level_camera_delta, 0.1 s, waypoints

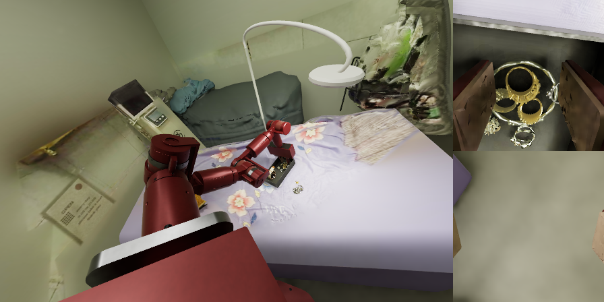R 450 823 -314, 47 85 23, 40 2 -92, 74. L 91 760 657, 12 99 -1, 75 -10 -65, 33. Base. Head 68 56. Camera 804, -24 63 74, 93 36 0

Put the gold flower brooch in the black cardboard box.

R500500500500500500500 L500490500500500500499 B500500500 E499500
